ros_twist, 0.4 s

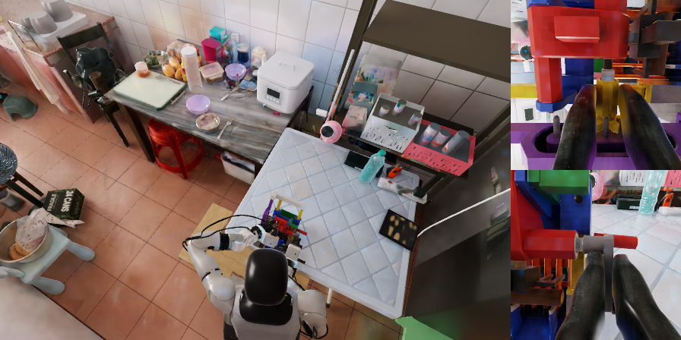R 274 -126 117, 93 -36 -9, -36 -93 1, 7. L 324 -20 133, 57 -60 -56, -55 22 -80, 17. Camera -139 36 1199, 57 3 -82, 8 -100 2

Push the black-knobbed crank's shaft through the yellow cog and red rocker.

right_twist: {linear: {x: -0.001, y: 0.004, z: 0.001}, angular: {x: 0.00, y: 0.01, z: 0.02}}
right_gripper: {position: 0.000}
left_twist: {linear: {x: -0.020, y: 0.009, z: 0.015}, angular: {x: 0.01, y: 0.01, z: -0.01}}
left_gripper: {position: 0.027}
